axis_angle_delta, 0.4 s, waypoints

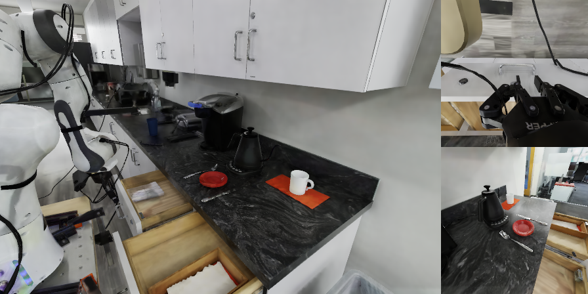R 224 387 134, 24 0 -97, -4 100 -1, 38. Camera 176 -563 725, 51 78 -37, 84 -54 2

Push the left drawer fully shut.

position: 3.1 0.9 -1.0; rotation: 0.34 -0.93 0.13 1.2; gripper: 3.8
